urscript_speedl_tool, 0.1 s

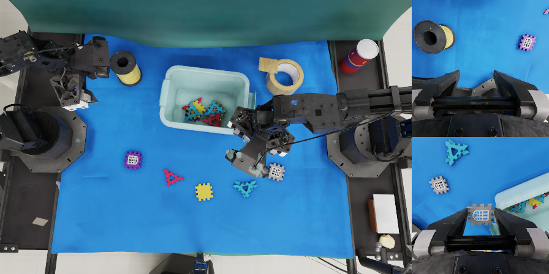R 135 664 138, -7 100 -7, -87 -3 49, 44. L -273 634 265, 20 98 3, 14 0 -99, 60. Camera 819, 2 98 21, 100 -2 0

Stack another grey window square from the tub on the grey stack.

speedl(in_tool([0.054, -0.229, 0.113, 0.08, -0.10, -0.35]), a=5) # right
rq_move(100) # right
speedl(in_tool([0.000, 0.000, 0.000, 0.00, 0.00, 0.00]), a=5) # left
rq_move(0) # left
